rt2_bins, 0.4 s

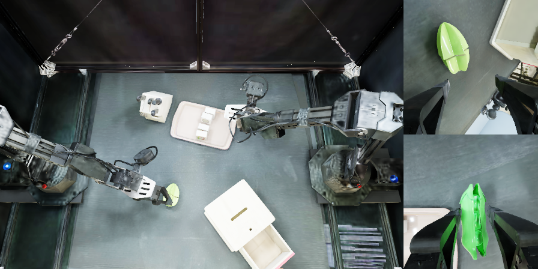R 216 -167 55, 57 -15 -81, -24 -97 1, 32. L -95 114 74, -16 -65 -74, -24 -70 67, 60. Camera -255 1 1016, 37 -1 -93, 0 -100 1

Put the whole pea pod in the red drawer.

0 80 124 152 143 140 139 255 128 128 128 128 128 128 0
